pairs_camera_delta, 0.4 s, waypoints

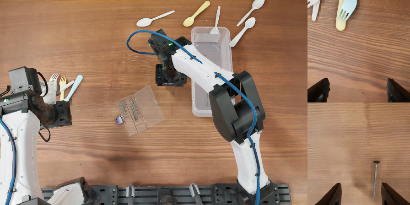R 56 -70 934, -2 28 96, 100 3 1, 41. L -283 47 779, -2 15 99, 99 -17 5, 60. Camera 901, -1 -30 -95

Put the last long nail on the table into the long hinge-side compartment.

R: position x=+6 y=+14 z=+17 rotation rx=-2.4 ry=+1.5 rz=+0.6 grip=-1 | L: position x=+0 y=+1 z=+1 rotation rx=+0.0 ry=-0.2 rz=+0.0 grip=+1
